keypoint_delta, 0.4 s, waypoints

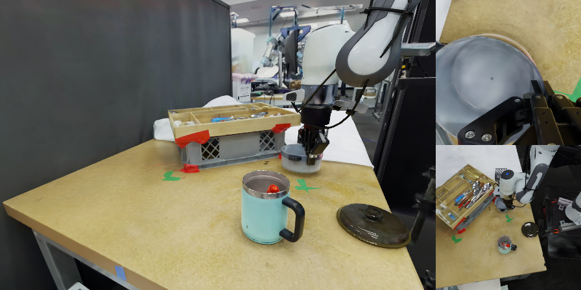R 263 261 564, 0 100 -1, 3 -1 -100, 7. Camera 313, -1 34 94, 100 4 0

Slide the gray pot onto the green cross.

R474482411502500494495501509
